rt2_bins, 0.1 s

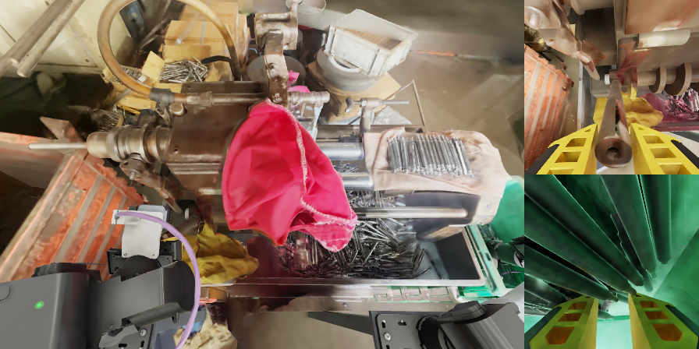R 251 -715 -338, 41 3 -91, 4 100 5, 25. L 149 191 82, 67 3 -74, -2 -100 -6, 26. Camera 48 1 539, 48 1 -88, 1 -100 -1

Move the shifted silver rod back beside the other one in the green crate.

0 128 128 127 128 128 128 190 128 128 128 128 128 128 255
